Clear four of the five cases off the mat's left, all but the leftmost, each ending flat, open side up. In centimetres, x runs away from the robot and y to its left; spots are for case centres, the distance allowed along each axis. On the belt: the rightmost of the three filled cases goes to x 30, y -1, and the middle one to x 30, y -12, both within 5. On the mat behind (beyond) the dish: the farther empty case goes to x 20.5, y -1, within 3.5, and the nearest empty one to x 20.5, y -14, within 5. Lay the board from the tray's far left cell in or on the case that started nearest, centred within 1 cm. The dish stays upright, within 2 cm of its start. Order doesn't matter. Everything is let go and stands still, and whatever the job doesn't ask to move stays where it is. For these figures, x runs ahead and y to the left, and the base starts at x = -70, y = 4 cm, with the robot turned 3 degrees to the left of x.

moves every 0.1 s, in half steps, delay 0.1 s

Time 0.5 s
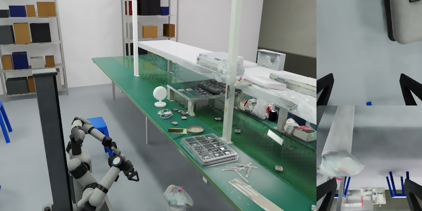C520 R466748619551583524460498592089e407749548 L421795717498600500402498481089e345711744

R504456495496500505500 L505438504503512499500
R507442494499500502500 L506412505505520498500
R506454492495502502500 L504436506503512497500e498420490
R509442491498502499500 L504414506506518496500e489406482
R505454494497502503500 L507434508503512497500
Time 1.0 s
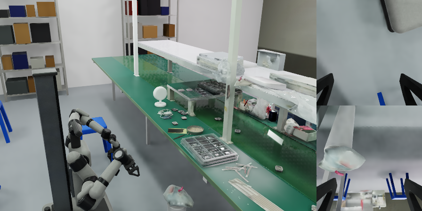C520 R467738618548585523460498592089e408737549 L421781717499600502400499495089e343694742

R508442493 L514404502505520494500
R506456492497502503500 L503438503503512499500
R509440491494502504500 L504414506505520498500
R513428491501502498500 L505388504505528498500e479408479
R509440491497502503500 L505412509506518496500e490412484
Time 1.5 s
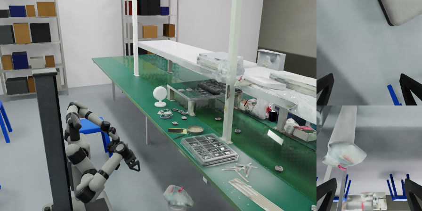C520 R468729617546586522461497592089e408724548 L422764715501600503401501513089e342679740

R508438493500500500500 L509404513507516494500
R503454493493500506500 L502442501503512499500
R510442493497502501500 L511410505506520496500
R506454492493502506500 L507434508503512497500
R510440493498502499500 L507412508504518495500
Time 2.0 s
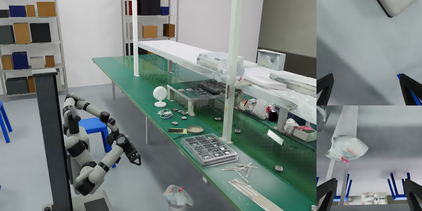C520 R469718616544587521462497592089e408712548 L423747715504600505404502529089e339663737

R506452492494502504500 L504436511505512498500e502426492
R508442493497502501500 L507412508506518496500e493420486
R506454492494502504500 L508434506503514497500
R509442491497502501500 L514404504505520494500
R506454492494502504500 L506436507503512497500
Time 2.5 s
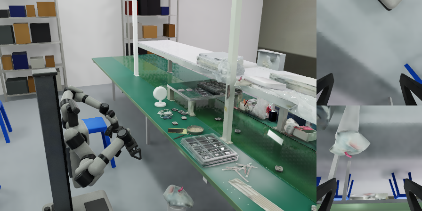C520 R471708615542589519463497593089e408700548 L423732716506600507410502543089e338648735

R508442493499500502500 L508412506506518496500
R506454492494500504500 L507436508505512498500
R510440493499502502500 L509412504504520495500
R505454494494502504500 L505436509503512497500
R510442493497502501500 L508412506504518495500
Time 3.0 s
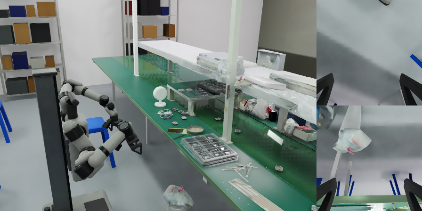C520 R472697614540590518464498593089e409686549 L423715715508599508418502558089e338634735

R506454492494502504500 L507434508504512495500e504428495
R508442493499502502500 L508412506504520495500e498424490
R506454492497500503500 L508434506503514497500
R510440493497500501500 L514406504507520494500
R508454493495502502500 L508436502503512497500
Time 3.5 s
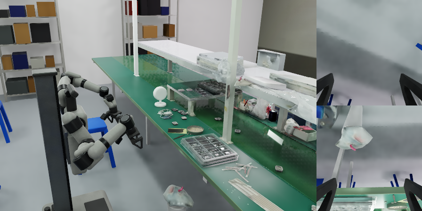C520 R473688613537591516464498593089e409674549 L423701715511599508427502569089e337620733

R509440491494502504500 L509412504504518495500
R512428492503502499500 L511388505504526495500
R508438493497502503500 L509412504504520495500
R507440494500500500500 L511408505504518495500
R503454495493500506500 L502442501503512499500
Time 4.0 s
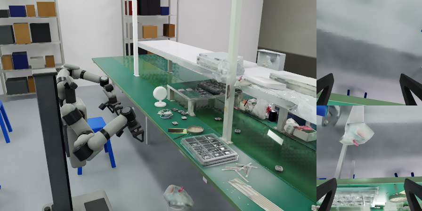C520 R474677612536592515466498594089e410661549 L424682715514599508441501581089e337606733

R509442495497500501500 L509414504504518495500
R508452493494502504500 L507436503503514497500
R510440493499502502500 L511412501504520495500
R506452492496502505500 L508436502503514497500
R510440493499500502500 L510412502503520495500
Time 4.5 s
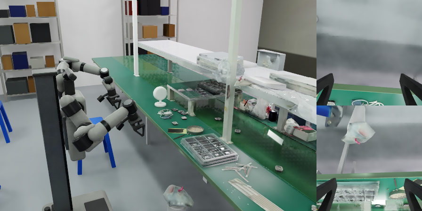C520 R476667611534593514466498594089e411649549 L425667715517598509454500589089e338594733

R506454492494500504500 L508436502502514496500
R504468495 L507460503502504496500
R502486496 L505486503
R501490498 L502494496
R501496498 L503496499
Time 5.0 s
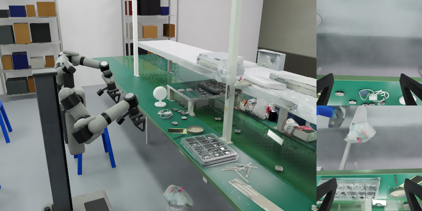C520 R476662610532594512466499594089e411641549 L425659716518598508458500591089e338585733

L503498499
hold
hold
hold
hold
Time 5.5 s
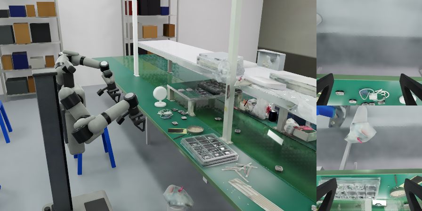C520 R476662610532594512466500594089e412640549 L425659715519598508458500591089e338585734

B505499500
B510499500
B514498500
B518498500
B519497500
B519497500
B519497500
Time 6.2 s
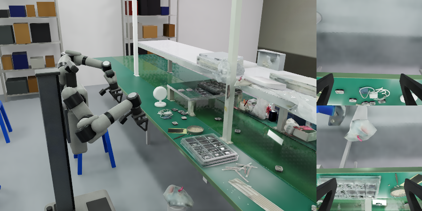C520 R481662612532594511466500594089e416640551 L430659717519598508458500591089e343585735

B519497500
B519497500
B519497500
B519497500
B519497500
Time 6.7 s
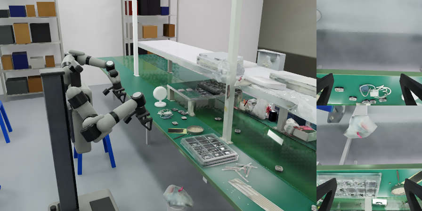C520 R486662613532594511466500594089e421640552 L435659719519598508458500591089e348585737

B518497500
B518497500
B518497500
B519497500
B519497500
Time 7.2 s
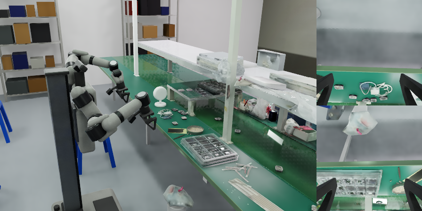C520 R492662615532594511466500594089e427640554 L441659721519598508458500591089e353585739

B519497500
B519497500
B519497500
B519497500
B519497500
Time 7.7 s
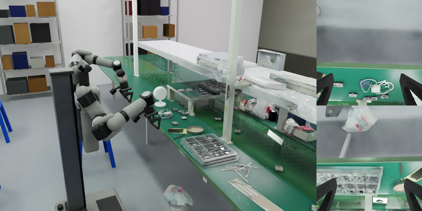C520 R497662617532594511466500594089e433640556 L447659722519598508458500591089e359585741

B519497500
B519497500
B519497500
B519497500
B519497500
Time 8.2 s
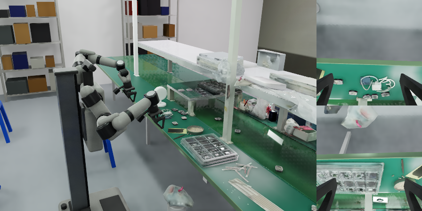C520 R503662619532594511466500594089e438640558 L453659724519598508458500591089e365585742

B519497500
B519497500
B519497500
B519497500
B518497500
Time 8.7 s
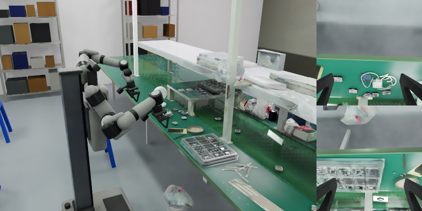C520 R510662621532594511466500594089e445640560 L459659726519598508458500591089e371585745

B518497500
B518497500
B519497500
B519497500
B519497500
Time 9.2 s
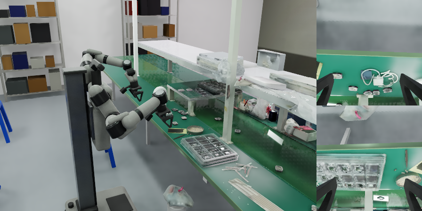C520 R515662622532594511466500594089e450640562 L464659728519598508458500591089e376585746

B519497500
B519497500
B519497500
B519497500
B519497500
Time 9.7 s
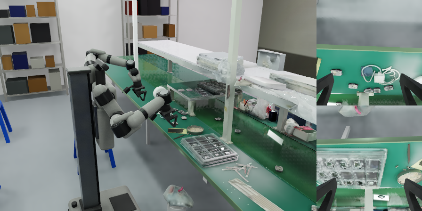C520 R520662624532594511466500594089e456640563 L470659730519598508458500591089e382585748

B519497500
B519496500
B519496500
B519497500
B519497500
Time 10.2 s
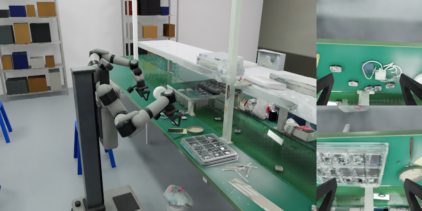C520 R526662626532594511466500594089e461640565 L476659732519598508458500591089e388585750

B519497500
B519497500
B519497500
B519497500
B518497500
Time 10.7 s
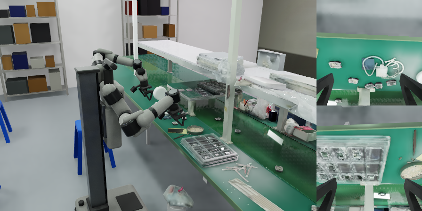C520 R532662628532594511466500594089e467640567 L481659734519598508458500591089e394585752

B518497500
B518497500
B519497500
B519497500
B519497500
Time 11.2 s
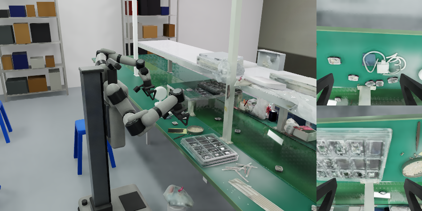C520 R538662630532594511466500594089e473640569 L487659735519598508458500591089e399585753

B519497500
B519497500
B519497500
B519497500
B519497500
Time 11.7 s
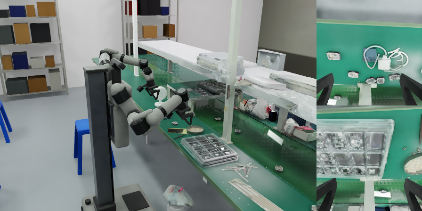C520 R544662632532594511466500594089e479640571 L493659737519598508458500591089e406585756

B519497500
B519497500
B519497500
B519497500
B519497500
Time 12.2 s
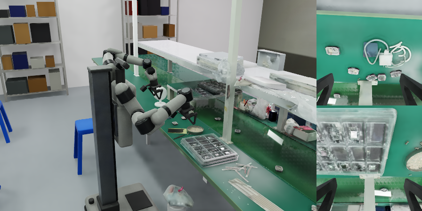C520 R549662634532594511466500594089e484640573 L498659739519598508458500591089e411585757

B519497500
B519497500
B518497500
B518497500
B518497500
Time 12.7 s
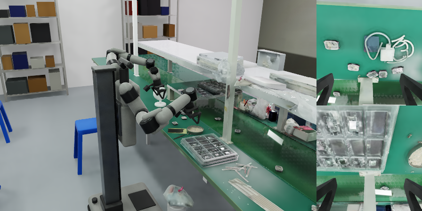C520 R555662635532594511466500594089e490640575 L504659741519598508458500591089e417585759

B519497500
B519497500
B519497500
B519497500
B519497500
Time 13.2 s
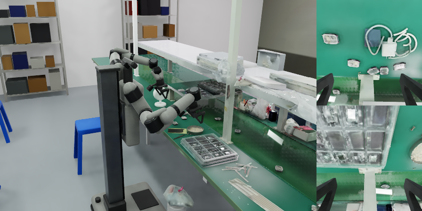C520 R561662637532594511466500594089e496640576 L510659743519598508458500591089e422585761

B519497500
B519497500
B519497500
B519497500
B519497500
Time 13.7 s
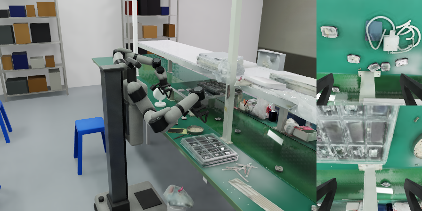C520 R567662639532594511466500594089e502640578 L516659745519598508458500591089e429585763

B519497500
B514497500
B509498500
hold
hold
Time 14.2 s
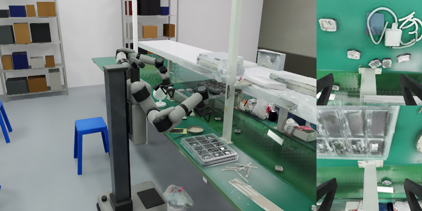C520 R571662641532594511466500594089e506640580 L520659746519598508458500591089e433585764

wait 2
L508522482500502500500
L516544465
L513554453498506504500
L513552453499506502492
L518554456500504500492
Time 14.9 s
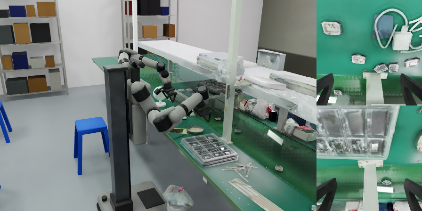C520 R571662641532594511466500594089e506640580 L523667741519598509459500591087e439587766

L512552455499506502495
L515550454499506502495
L515552452497504501495
L512552455
L511550457499506502496
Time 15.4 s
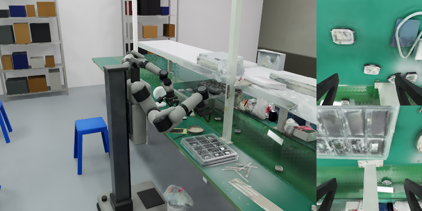C520 R571662641532594511466500594089e506640580 L528680732519598508461500592075e451592769

L512546459
L510542465
L508534477
L507530485
L502528492
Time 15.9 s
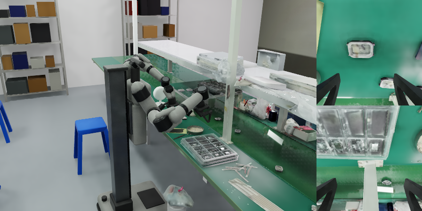C520 R571662641532594511466500594089e506640580 L531689723519598506463501593072e461597771

L500524496501502503500
L501518498
L503514499
L501512498
L500512500
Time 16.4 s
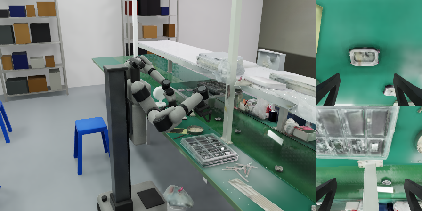C520 R571662641532594511466500594089e506640580 L531694721519598506464501593072e465600771

L500512500
L500512500
L500510500
L500506500
hold
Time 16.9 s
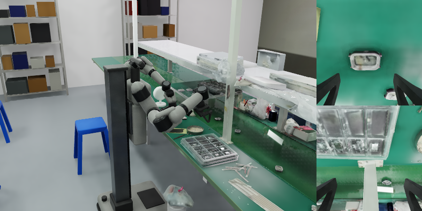C520 R571662641532594511466500594089e506640580 L531696721518598507464500593072e466601771

hold
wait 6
L498502499
L496506498
L497508497
L497508497
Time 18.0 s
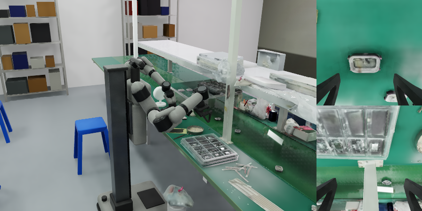C520 R571662641532594511466500594089e506640580 L531698721518598507464500593072e466602771

L497508497
L498508499
L499508497
L499508497500498500500
L499508497
